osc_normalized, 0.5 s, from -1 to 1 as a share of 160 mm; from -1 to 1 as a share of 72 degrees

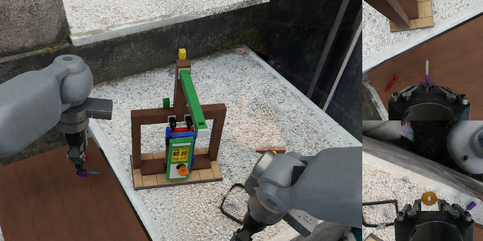R 428 -209 52, 9 14 -99, -76 65 2, 35. L 641 164 73, 4 2 -100, -100 2 -4, 6. Camera 2 3 869, 71 -10 -69, -7 -100 7

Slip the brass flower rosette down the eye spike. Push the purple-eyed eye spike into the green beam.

[0.123, 0.281, 0.280, 0.101, -0.019, 0.388, 1.00, -0.443, -0.711, 0.013, -0.498, -0.077, 0.106, 1.00]
